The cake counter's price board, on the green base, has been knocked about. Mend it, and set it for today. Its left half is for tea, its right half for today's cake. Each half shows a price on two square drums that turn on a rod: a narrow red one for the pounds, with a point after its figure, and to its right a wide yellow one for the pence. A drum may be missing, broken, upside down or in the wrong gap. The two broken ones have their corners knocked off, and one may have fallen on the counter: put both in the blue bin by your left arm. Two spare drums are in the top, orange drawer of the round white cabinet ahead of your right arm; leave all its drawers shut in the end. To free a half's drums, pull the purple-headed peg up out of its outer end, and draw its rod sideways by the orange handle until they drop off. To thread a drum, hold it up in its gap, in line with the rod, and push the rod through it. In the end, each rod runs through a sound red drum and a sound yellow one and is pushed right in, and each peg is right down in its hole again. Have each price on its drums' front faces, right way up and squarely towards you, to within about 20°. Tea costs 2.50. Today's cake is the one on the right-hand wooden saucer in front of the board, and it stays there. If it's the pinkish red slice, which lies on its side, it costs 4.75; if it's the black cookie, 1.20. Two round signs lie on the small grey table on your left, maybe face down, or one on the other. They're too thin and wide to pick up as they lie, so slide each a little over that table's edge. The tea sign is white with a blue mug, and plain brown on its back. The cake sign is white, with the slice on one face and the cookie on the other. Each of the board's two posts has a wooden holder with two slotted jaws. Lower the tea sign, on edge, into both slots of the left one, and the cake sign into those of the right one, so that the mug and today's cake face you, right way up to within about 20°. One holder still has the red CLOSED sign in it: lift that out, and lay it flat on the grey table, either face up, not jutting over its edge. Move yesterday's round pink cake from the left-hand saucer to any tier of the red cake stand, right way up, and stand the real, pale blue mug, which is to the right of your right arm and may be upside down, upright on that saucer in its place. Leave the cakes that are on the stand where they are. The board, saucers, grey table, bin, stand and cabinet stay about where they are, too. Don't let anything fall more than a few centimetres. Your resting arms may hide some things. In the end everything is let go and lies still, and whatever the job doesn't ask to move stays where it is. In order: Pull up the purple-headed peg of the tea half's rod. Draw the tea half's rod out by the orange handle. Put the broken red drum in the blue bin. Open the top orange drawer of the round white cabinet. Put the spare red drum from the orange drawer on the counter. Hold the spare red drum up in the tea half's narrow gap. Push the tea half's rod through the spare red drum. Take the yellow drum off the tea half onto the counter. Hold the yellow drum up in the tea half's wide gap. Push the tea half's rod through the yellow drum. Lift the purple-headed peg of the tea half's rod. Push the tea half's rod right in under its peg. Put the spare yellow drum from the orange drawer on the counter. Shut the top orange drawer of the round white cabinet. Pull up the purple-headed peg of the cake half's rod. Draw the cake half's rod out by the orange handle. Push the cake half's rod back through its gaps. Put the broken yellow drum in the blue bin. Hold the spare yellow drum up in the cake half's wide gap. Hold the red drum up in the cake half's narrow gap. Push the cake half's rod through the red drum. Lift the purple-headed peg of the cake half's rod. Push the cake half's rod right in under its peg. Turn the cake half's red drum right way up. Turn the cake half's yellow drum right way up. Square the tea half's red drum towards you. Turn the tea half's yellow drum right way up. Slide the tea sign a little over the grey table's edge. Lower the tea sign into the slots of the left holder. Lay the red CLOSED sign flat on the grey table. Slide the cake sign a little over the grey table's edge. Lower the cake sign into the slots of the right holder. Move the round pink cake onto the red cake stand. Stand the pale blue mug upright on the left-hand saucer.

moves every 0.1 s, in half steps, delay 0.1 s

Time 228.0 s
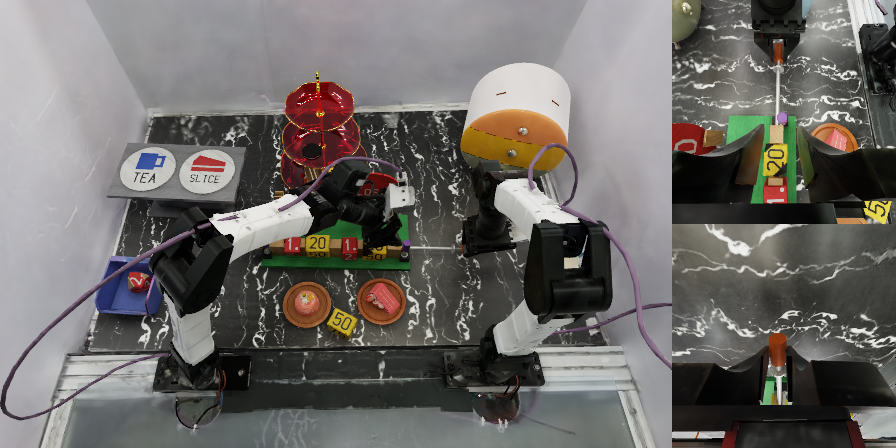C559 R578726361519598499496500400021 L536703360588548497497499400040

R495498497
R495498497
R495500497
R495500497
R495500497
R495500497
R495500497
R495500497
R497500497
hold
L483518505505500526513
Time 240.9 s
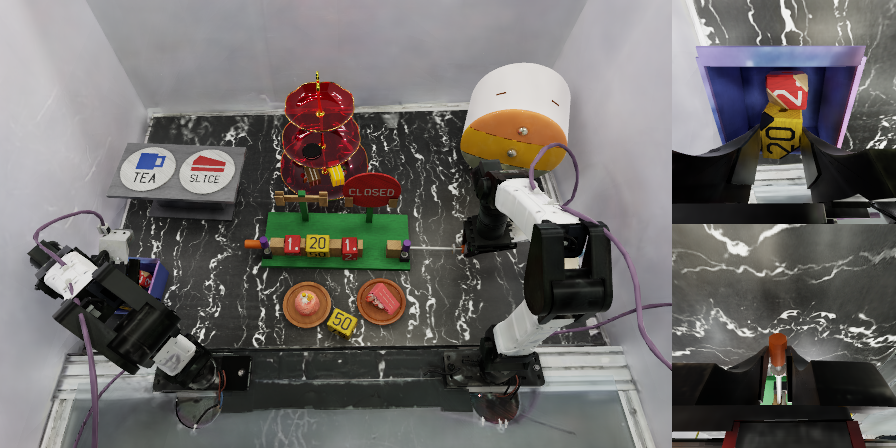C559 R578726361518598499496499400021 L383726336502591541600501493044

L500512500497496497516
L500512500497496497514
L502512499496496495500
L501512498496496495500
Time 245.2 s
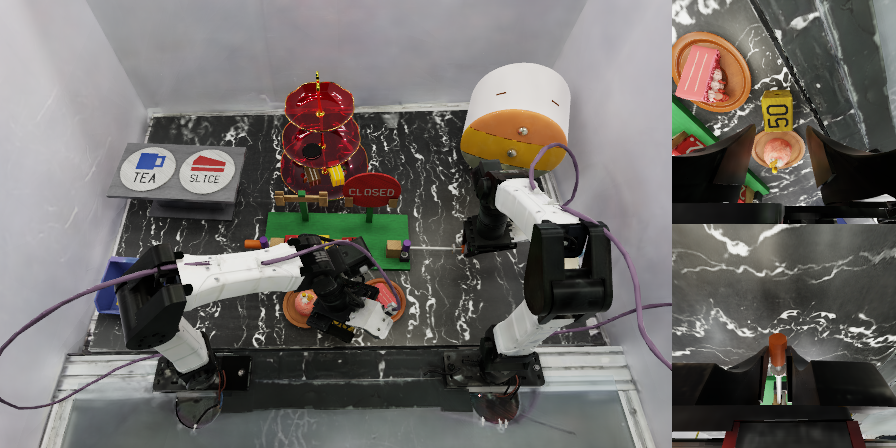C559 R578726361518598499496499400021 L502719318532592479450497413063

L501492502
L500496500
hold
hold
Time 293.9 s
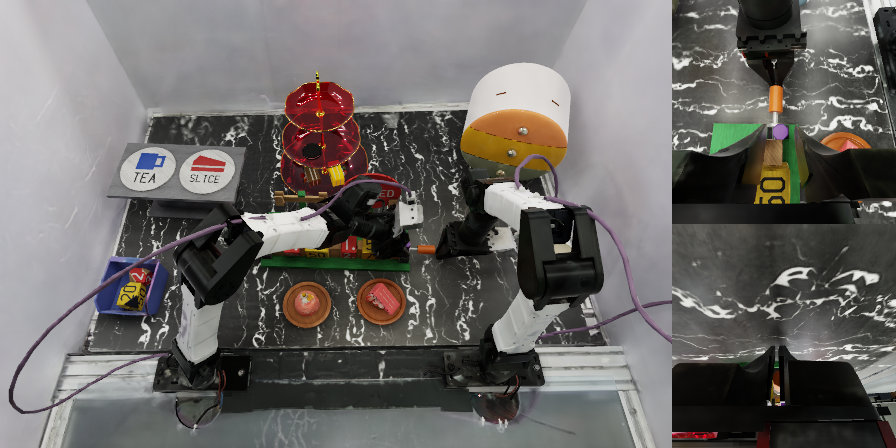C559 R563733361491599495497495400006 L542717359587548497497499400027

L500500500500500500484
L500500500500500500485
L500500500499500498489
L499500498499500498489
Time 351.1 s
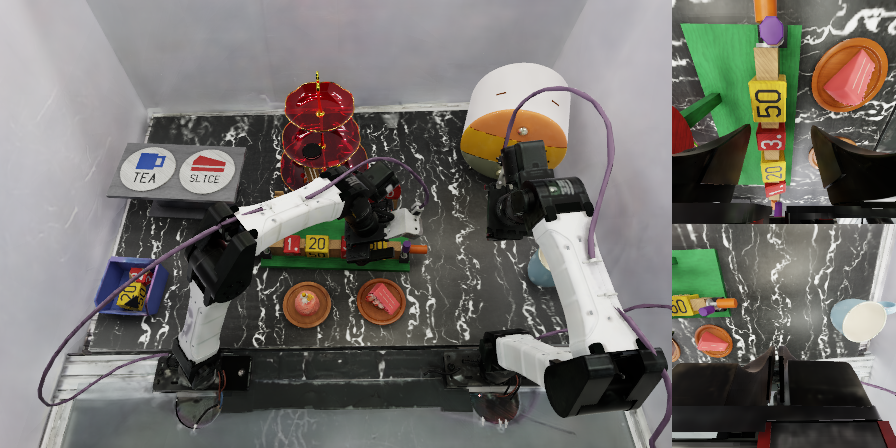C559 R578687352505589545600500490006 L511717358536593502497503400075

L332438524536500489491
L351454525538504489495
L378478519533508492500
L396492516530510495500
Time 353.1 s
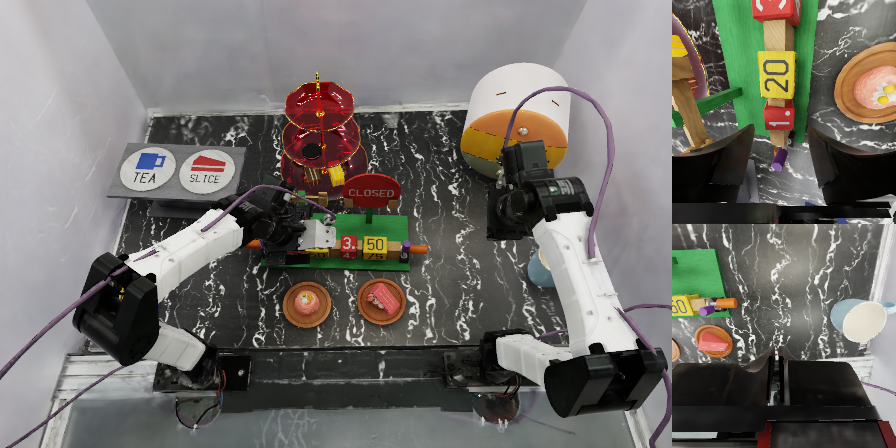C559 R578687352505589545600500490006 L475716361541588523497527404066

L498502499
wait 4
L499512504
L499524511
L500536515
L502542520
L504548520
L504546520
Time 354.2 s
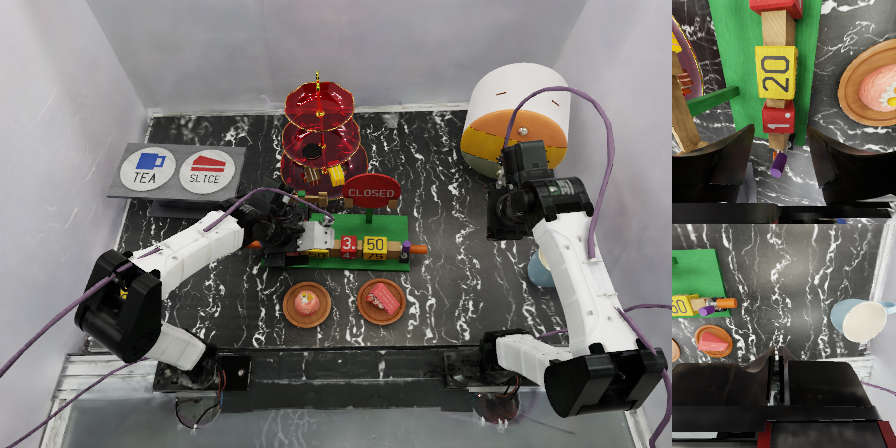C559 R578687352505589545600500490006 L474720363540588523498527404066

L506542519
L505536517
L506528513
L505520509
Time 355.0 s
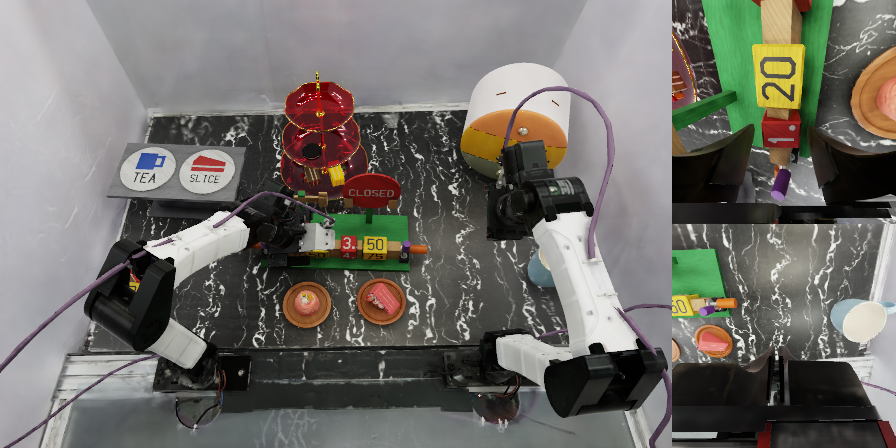C559 R578687352505589545600500490006 L474725365541588524497528404065

L501512502497500503488
L501506502498500501488
L501498504500500500488
L503494503502500499488
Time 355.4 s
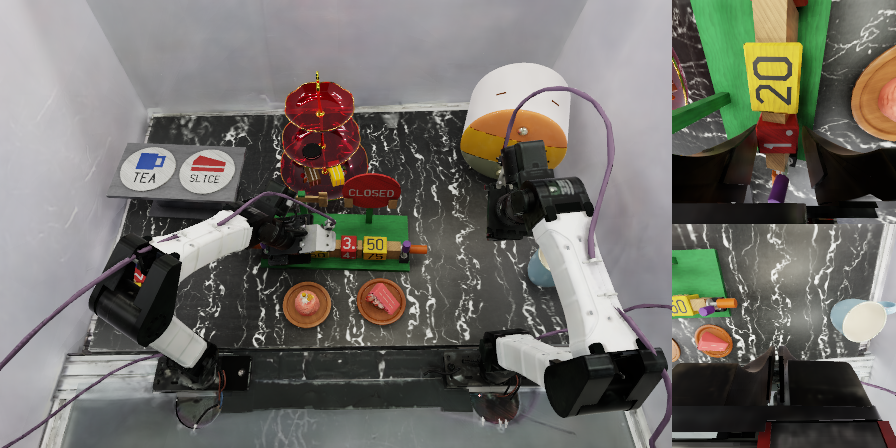C559 R578687352505589545600500490006 L474727365540589522497526403050

L502496501500500500488
L501496498500500500488
L501498496498500501488
L501498496498500501494
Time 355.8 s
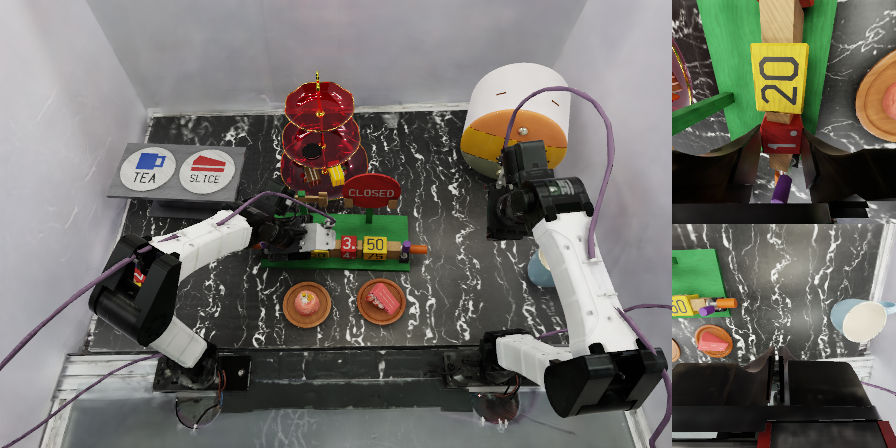C559 R578687352505589545600500490006 L474726366540588524497527404042

L501498496498500501494
L501498496486500502494
L501498496473500501504
L501500496465500500500
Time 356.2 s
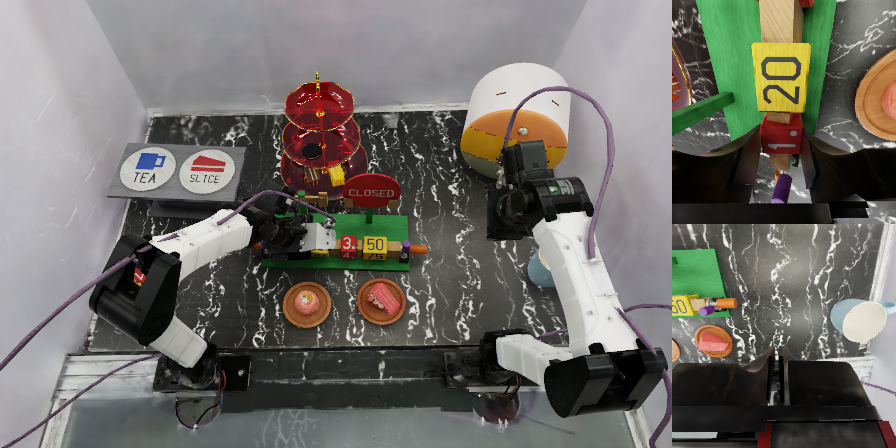C559 R578687352505589545600500490006 L474726366539590520497523403042

L503500495460500497500
L502498493472502496500
L502498493482502497500
L503498495495502497500
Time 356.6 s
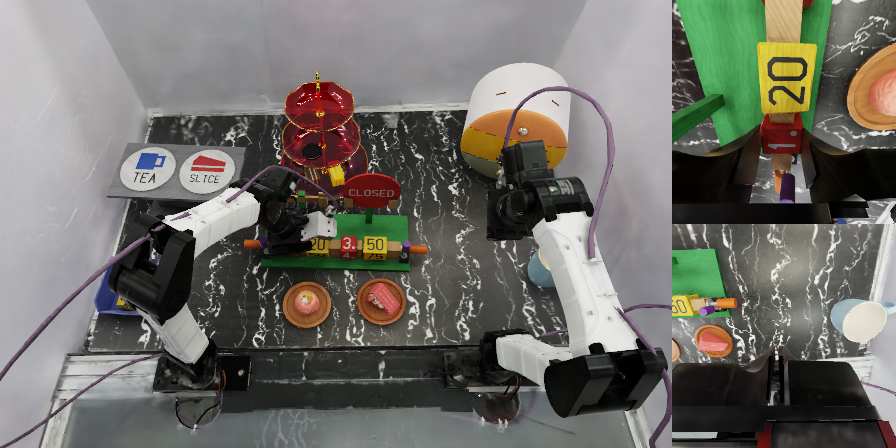C559 R578687352505589545600500490006 L474727365538592506498507400042

L503498497
L501498498497502497529
L501498498497502497529
L502498499498502499523
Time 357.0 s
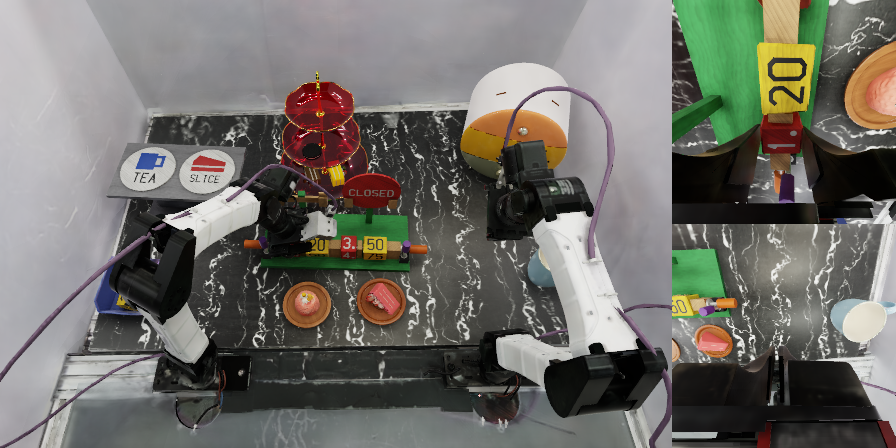C559 R578687352505589545600500490006 L474726365539592504498505400069

hold
L497500503
L496502501
L496502501
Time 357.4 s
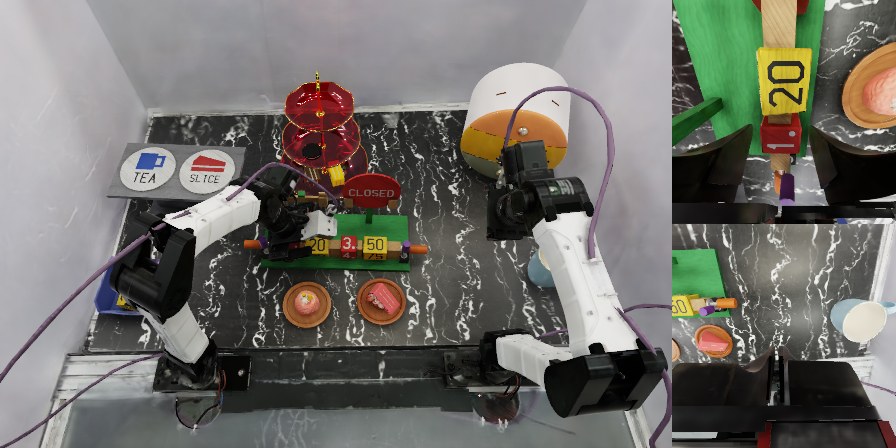C559 R578687352505589545600500490006 L475726365540592504497505400070

L498472499502500499500
L498442494504500501500
L500414492508500500500
L499394490510500499500
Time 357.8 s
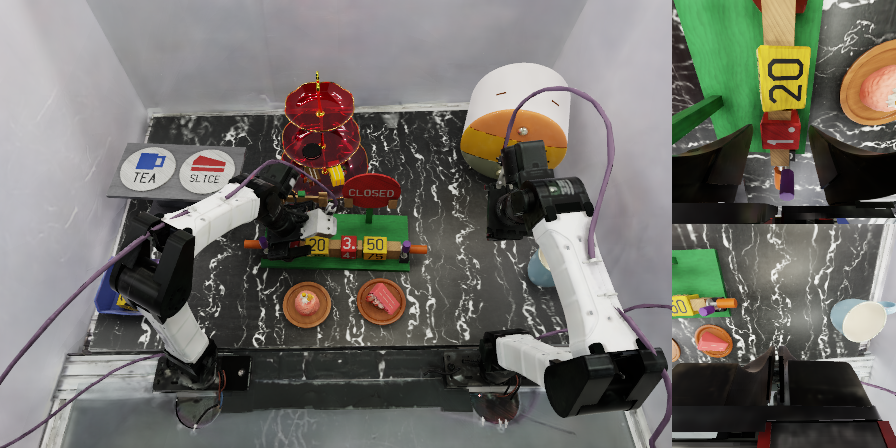C559 R578687352505589545600500490006 L475724365539592503497504400070

L497414488510500499500
L497446488506500500500
L494480485
L494492487
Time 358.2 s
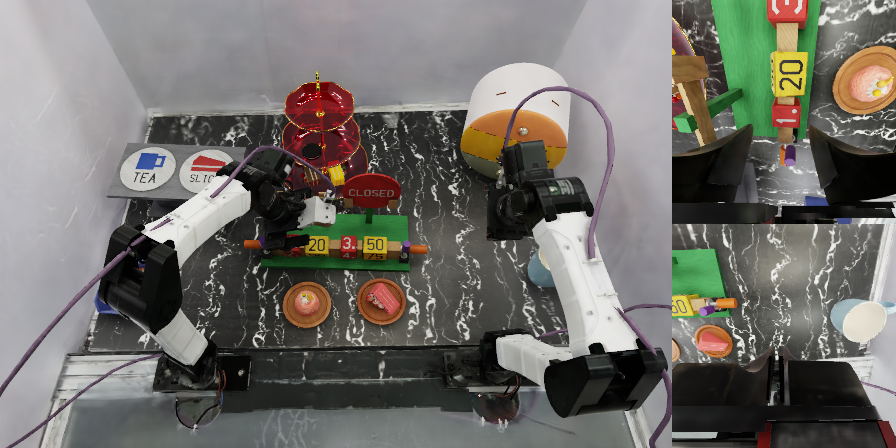C559 R578687352505589545600500490006 L475712365541591506497508400070

L498492492
L498492494
L499490496
L498490499
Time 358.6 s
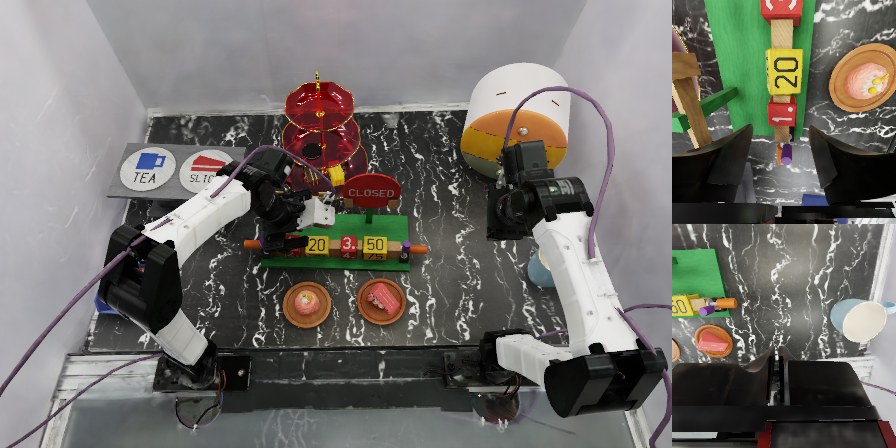C559 R578687352505589545600500490006 L474712364540591505497507400070

L498492499
L496498499
L496504499
L498506499
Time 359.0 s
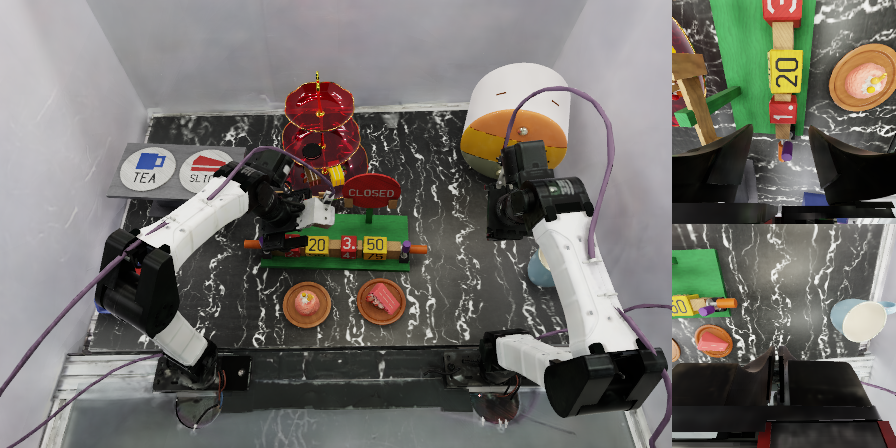C559 R578687352505589545600500490006 L474711364540591507497509401070

L498506499
L499506498
L499506498
L499504498
L499504498
L499504498
L499504498
hold
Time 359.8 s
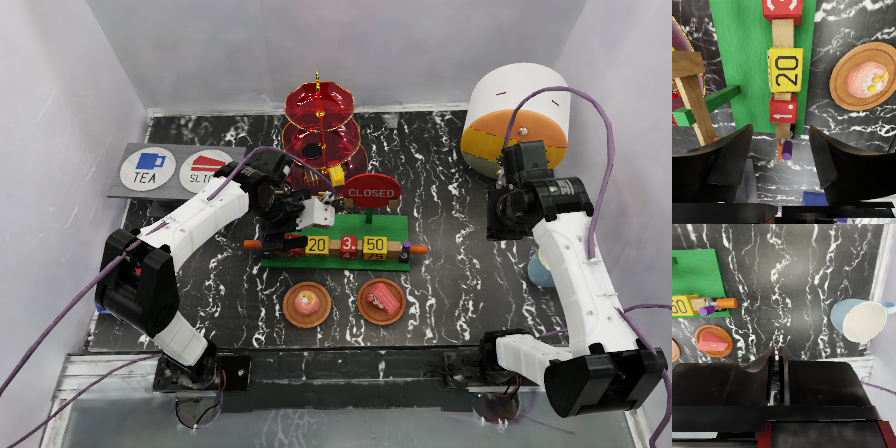C559 R578687352505589545600500490006 L474711364540591507497509400070

hold
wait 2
L524506497508500500500
L546512495516500499500
L567516493525500499500
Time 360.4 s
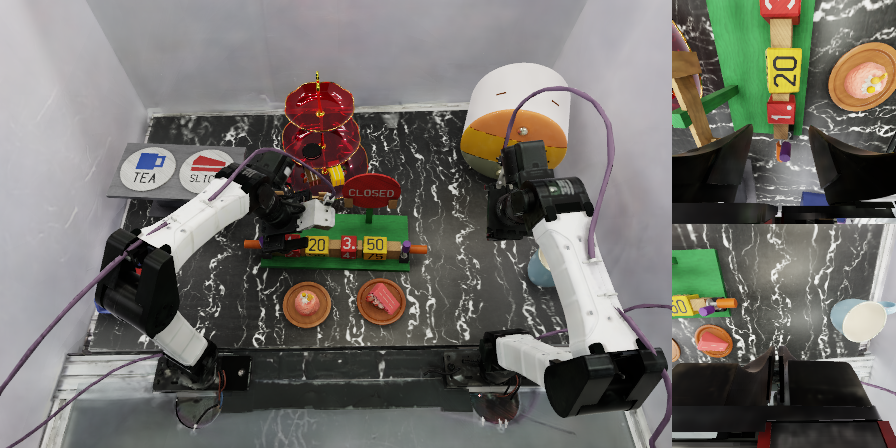C559 R578687352505589545600500490006 L476713362539592507496509400070

L573508502532498497500
L568504518536494494500
L560504526535492492500
L539514534527490492500
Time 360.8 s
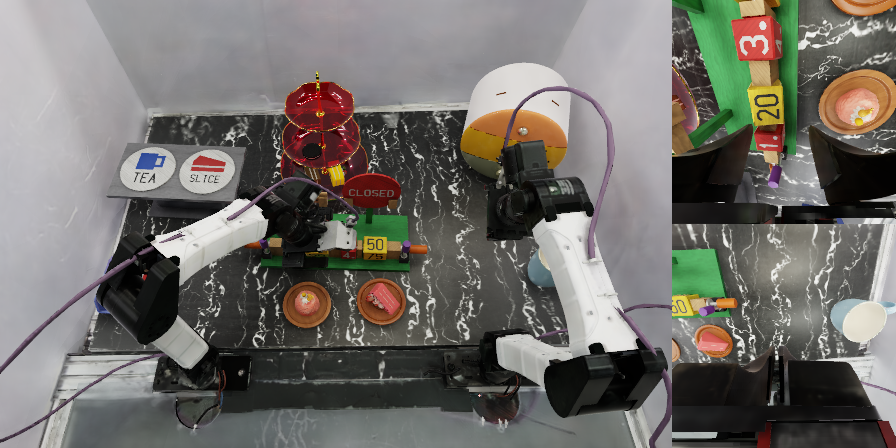C559 R578687352505589545600500490006 L486718358538591515493519402070

L524522541521492492500
L514528542515492494500
L512536540511494495500
L509540537508496498500
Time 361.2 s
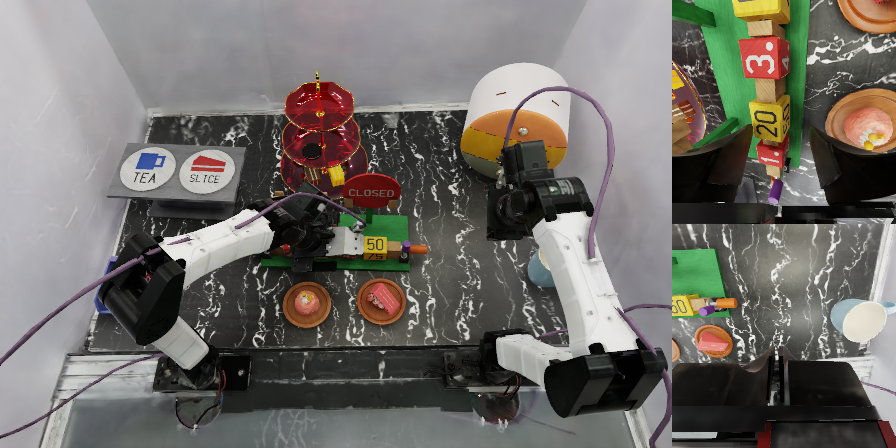C559 R578687352505589545600500490006 L489721360540589522495526404070

L505540532506496498500
L503528526
L502516522
L502506522
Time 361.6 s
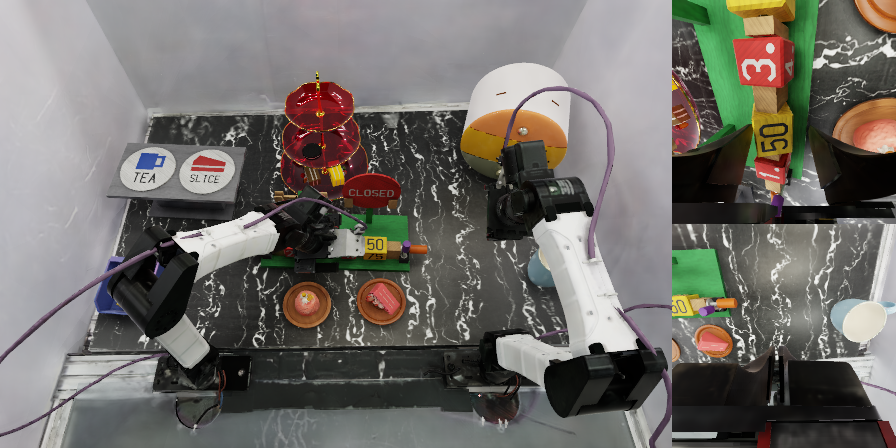C559 R578687352505589545600500490006 L489726362540589522495526404070

L502504520
L499506519504498499494
L499506517502498499494
L498506515502498499488
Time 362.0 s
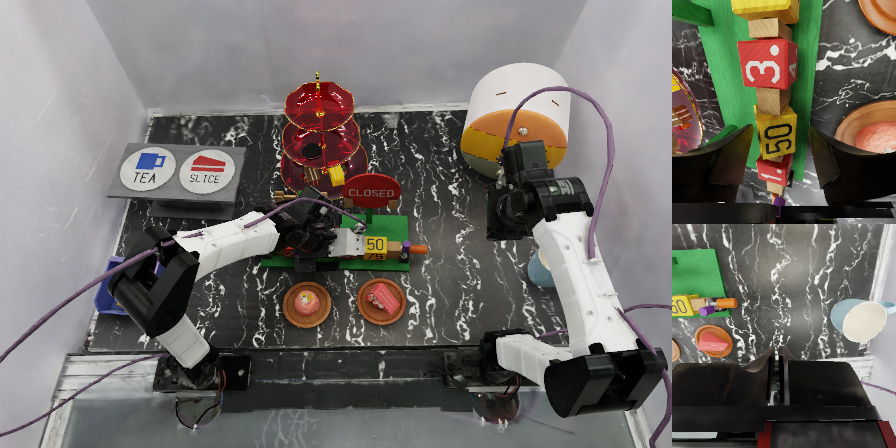C559 R578687352505589545600500490006 L489726363540589524496527404065

L501504510502500499488
L504500505502500499488
L503498503502502499488
L500498500500502500488
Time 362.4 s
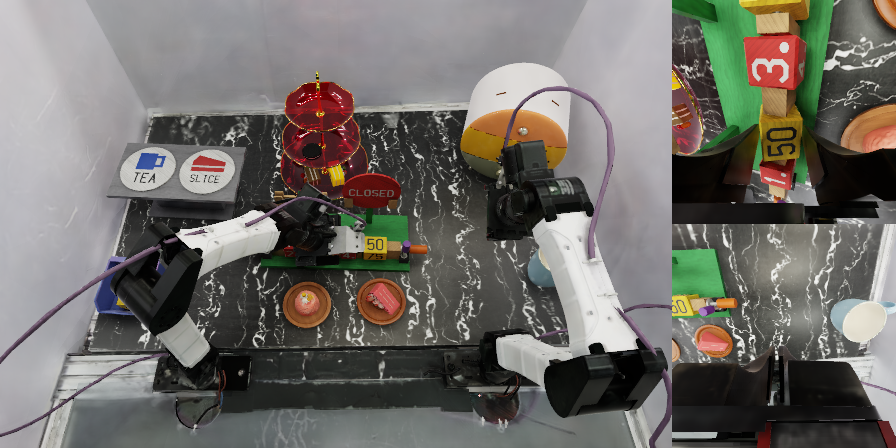C559 R578687352505589545600500490006 L489726364540588525498528404049

L501500498500502500488
L501500496498502501488
L500500494498502501488
L500500494498502501494
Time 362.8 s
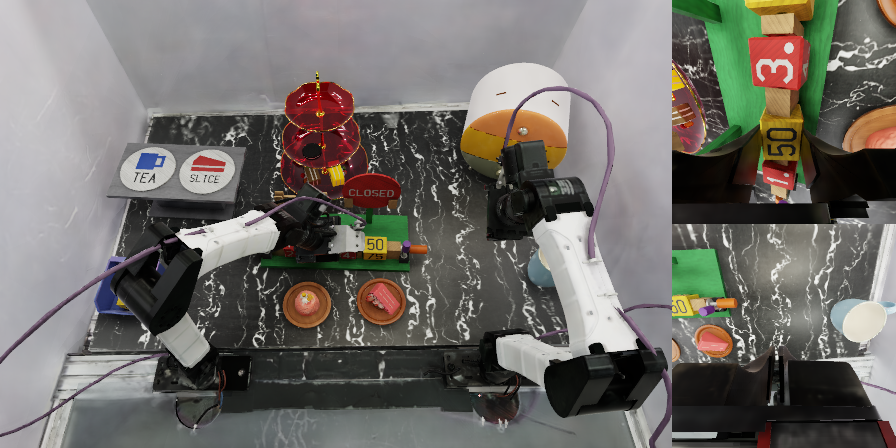C559 R578687352505589545600500490006 L489726365540588525498529404042

L500500494498502501494
L500500494484502501494
L500500494467502501504
L500500494454502501500
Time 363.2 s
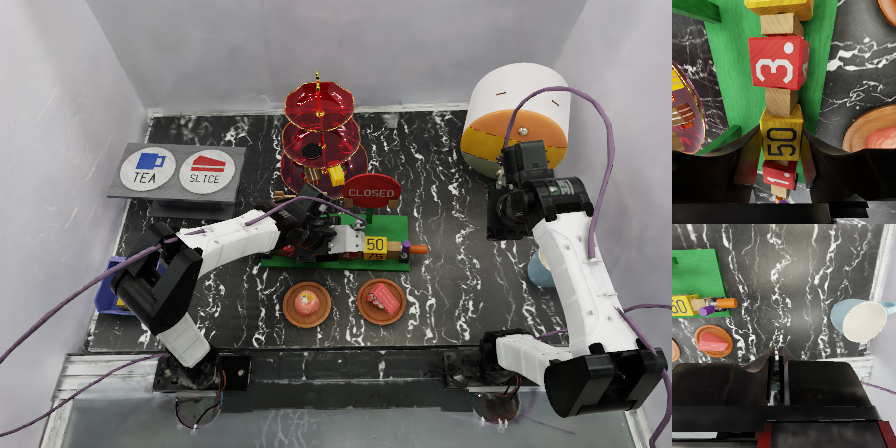C559 R578687352505589545600500490006 L489726365540589522497525403042

L499500490446502501500
L499500490463502500500
L500500492477502498500
L500500494491502498500
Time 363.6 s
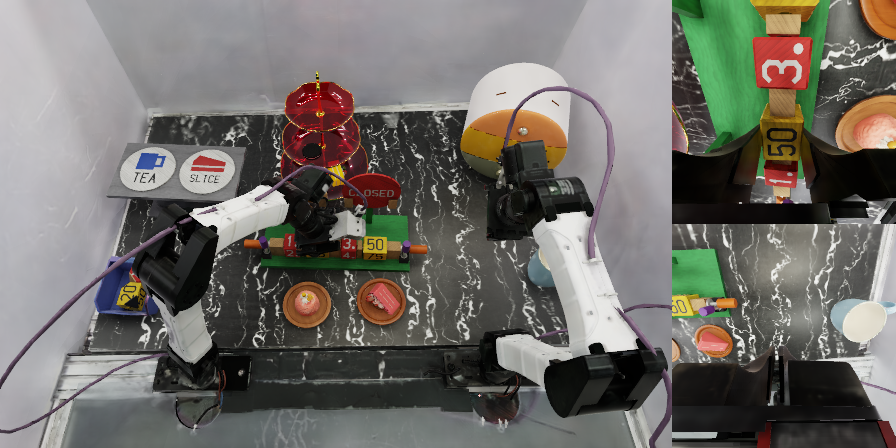C559 R578687352505589545600500490006 L489726365539592503497505400042

L501500496493500498500
L501500496494500500529
L501500496494500500529
L501498498496500499522
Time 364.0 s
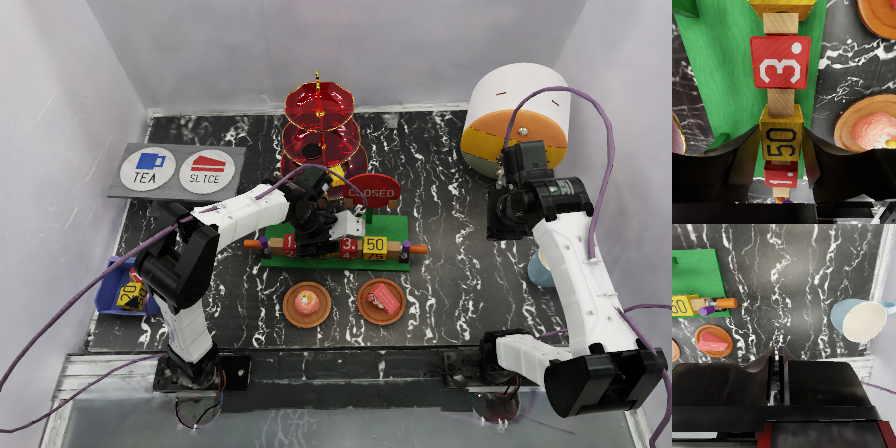C559 R578687352505589545600500490006 L489727364538593501497502400069

L502492501
L506490505
L504492505
L503494503
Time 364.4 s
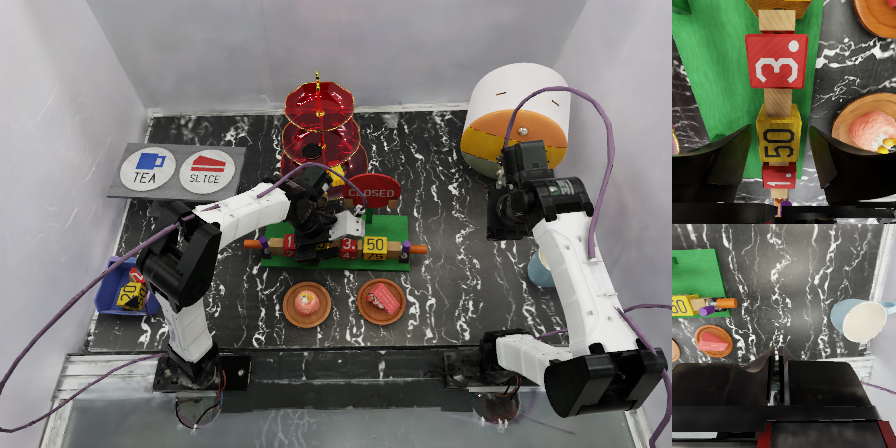C559 R578687352505589545600500490006 L489727364539592500497501400070

L502466499506500498500
L501436496508500498500
L501408496512500499500
L500388494514500498500
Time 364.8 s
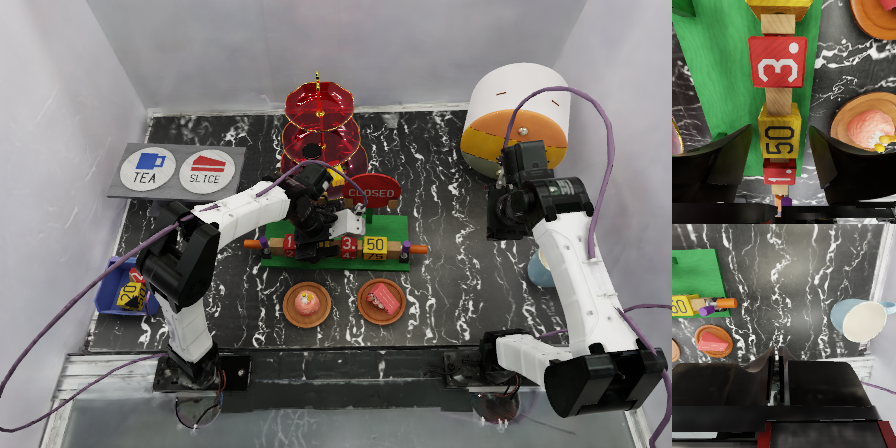C559 R578687352505589545600500490006 L489723364539592500497502400070

L500412492512500499500
L493448490507498502500
L490486486502498506500
L490498486500498508500
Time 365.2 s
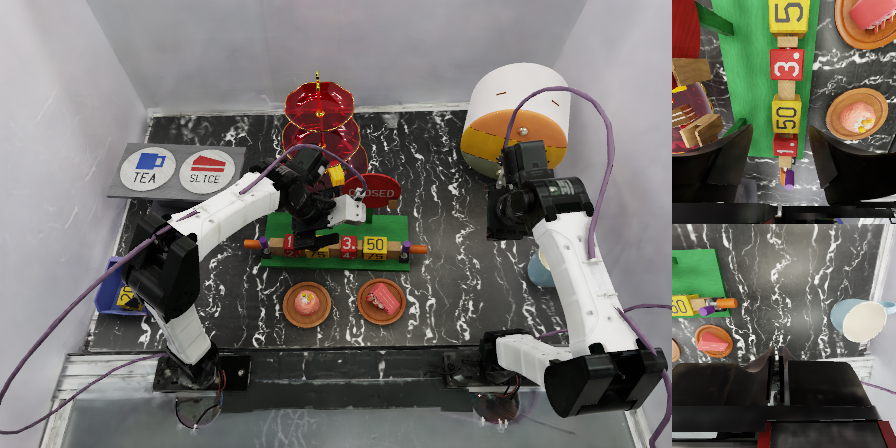C559 R578687352505589545600500490006 L490712364542591504497506400070

L493498492504498505500
L494496495504498505500
L495496497506498505500
L493496498
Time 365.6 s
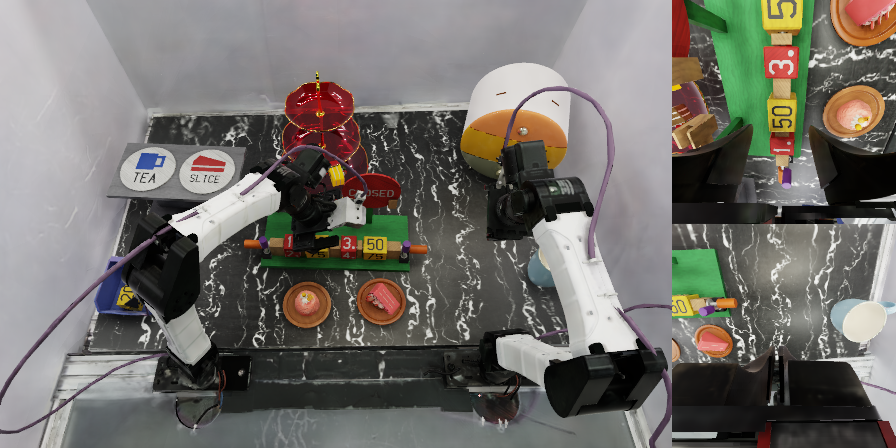C559 R578687352505589545600500490006 L490712363540592504496506400070

L496496499
L496500499
L497504497
L497508497
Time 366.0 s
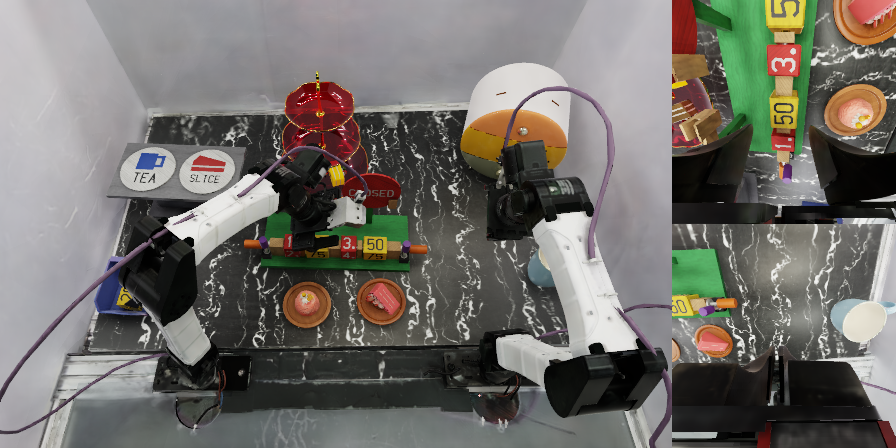C559 R578687352505589545600500490006 L489711364539592507497508400070

L499506498
hold
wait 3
L503496516506500498494
L504492528510502497494
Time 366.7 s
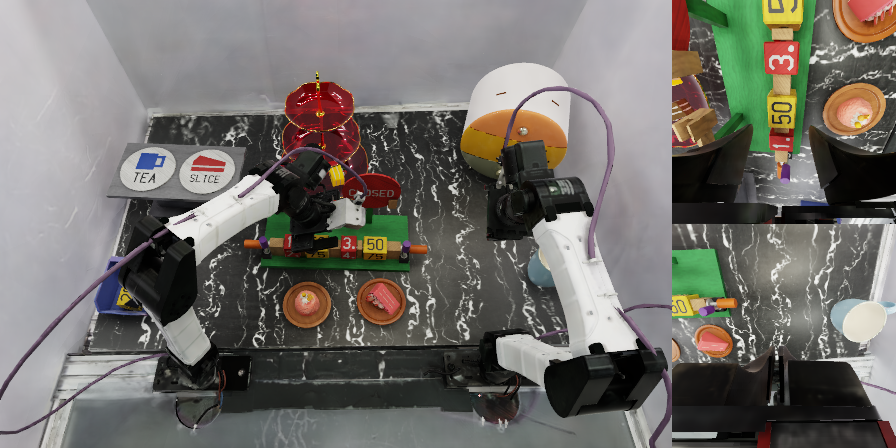C559 R578687352505589545600500490006 L489711363539592506498508400069

L504490536514502498491
L507494538514502498495
L507500540516502497500
L506502536514502498500
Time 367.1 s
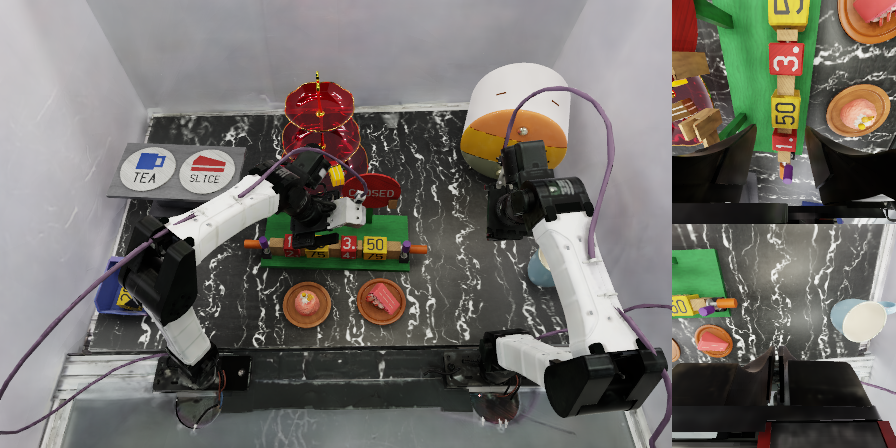C559 R578687352505589545600500490006 L489711365539592509498511401060

L505508530512502499500
L500516523508504500500
L499524519504504501500
L499524517
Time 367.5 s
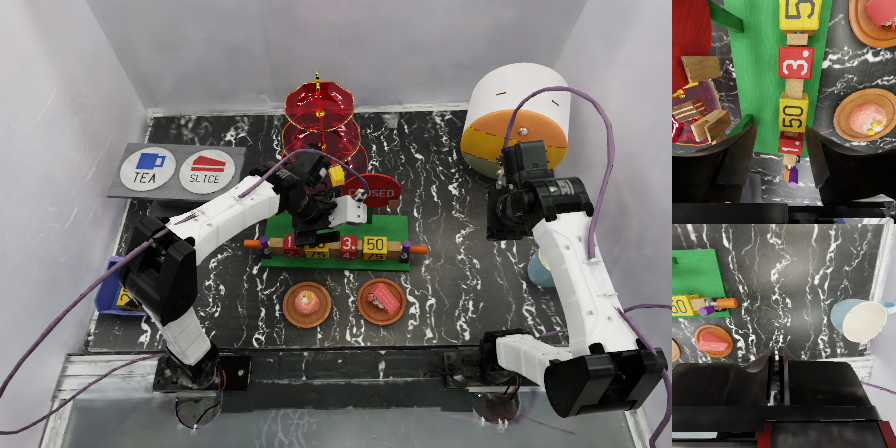C559 R578687352505589545600500490006 L490712367540591512498514401060

L499518519
L499516517
L498514515
L498514515
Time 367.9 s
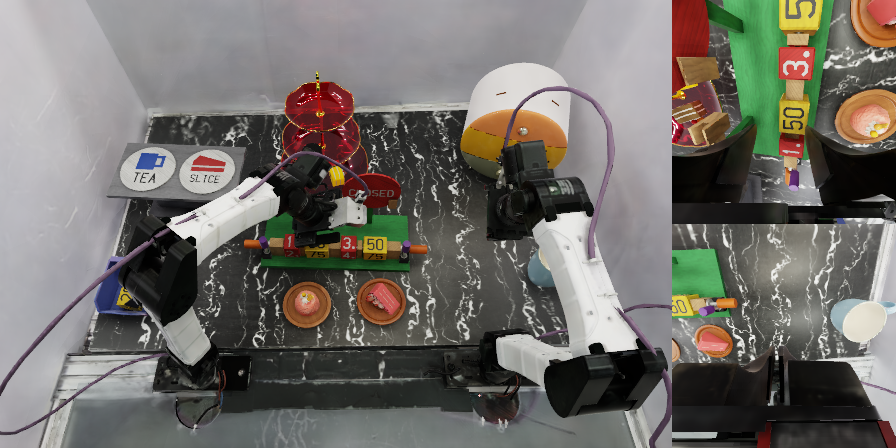C559 R578687352505589545600500490006 L490712367541591513498515401060

L498514513
L498514513
L498512509
L499506504
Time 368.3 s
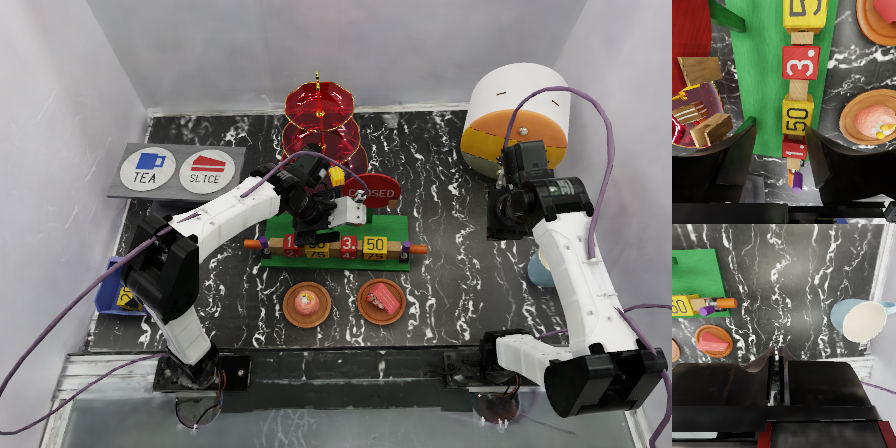C559 R578687352504589545600500490006 L490714369540591513497515401060

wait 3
L499498502
L497496503502498499500
L497496503
L499496502
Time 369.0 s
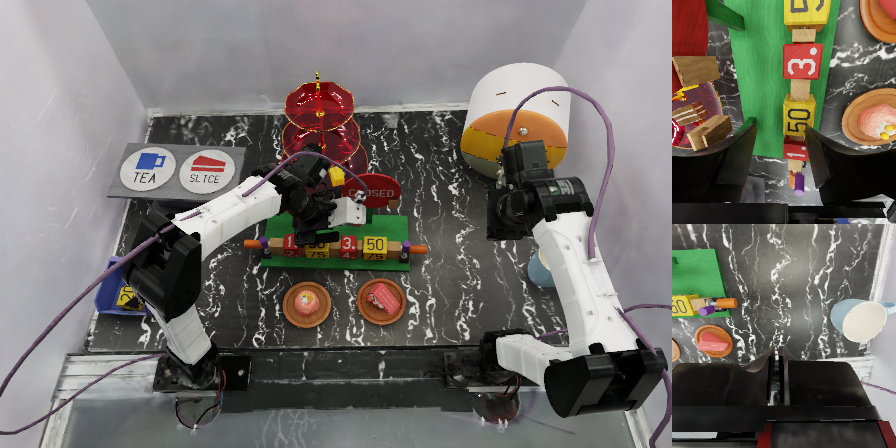C559 R578687352504589545600500490006 L490714369540591513497515401060

hold
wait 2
L498512499
L499528498
L499538496
